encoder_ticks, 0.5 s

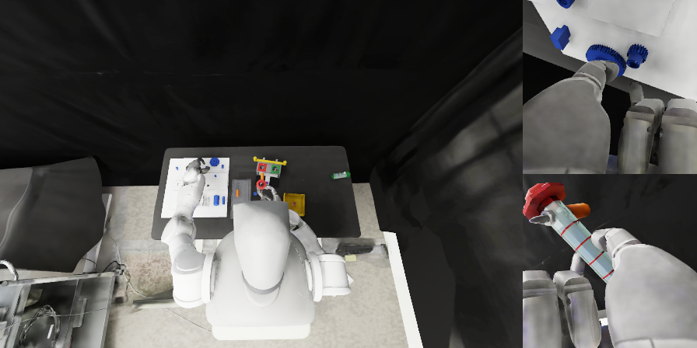R joints 5 -25 57 101 38 7 -23, 389 -19 255, 69 19 69, 1 -97 25, 20, tips -39 -81 196, -38 -109 196, -19 -77 100, 0 -79 94, 19 -84 81. L joints 48 -28 53 46 -110 3 -18, 599 342 48, 31 -29 -90, 69 72 0, 25, tips -42 81 195, -40 112 196, -17 76 101, 2 78 95, 22 81 85. Camera 48 -4 1268, 37 0 -93, -1 -100 -1
2105,1765,2696,3199,2475,2127,1785,20,-39,-81,196,-38,-109,196,-19,-77,100,0,-79,94,19,-84,81,2591,1727,2646,2572,800,2083,1848,25,-42,81,195,-40,112,196,-17,76,101,2,78,95,22,81,85

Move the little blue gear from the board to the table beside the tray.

2109,1766,2692,3199,2471,2121,1786,0,-39,-81,196,-38,-109,196,-19,-77,100,0,-79,94,19,-84,81,2588,1730,2652,2568,793,2083,1855,28,-42,82,195,-40,112,196,-17,76,101,2,78,95,22,81,85
